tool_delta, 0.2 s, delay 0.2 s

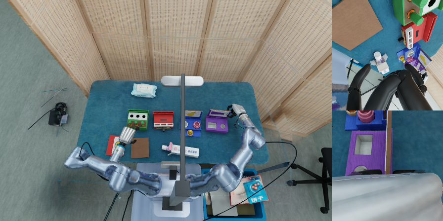R 448 1248 631, -65 76 5, 8 1 100, 18, tips -6 99 110, -24 114 138, -25 80 84, -39 82 69, -57 80 62. L -190 1197 448, 67 72 15, 27 -43 86, 63, tips 33 84 127, 56 135 144, 46 80 85, 53 84 62, 67 80 48. Camera 1366, 0 88 47, 100 0 0

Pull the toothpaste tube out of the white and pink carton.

R480486462499500500512t499499502i500503501 L482491550507489488498t500500500i500500500
